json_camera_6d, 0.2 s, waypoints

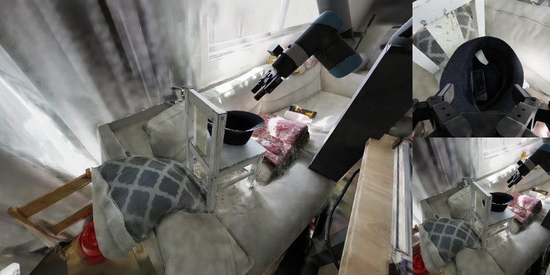R 194 -171 600, -62 61 49, 14 -53 84, 85. Camera 822, -6 -73 -68
{"arm": {"position": [0.194, -0.171, 0.600], "rotation": [-0.769, -0.591, -0.242, 0.141, -0.526, 0.838], "gripper": 0.085}}

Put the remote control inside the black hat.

{"done": true}
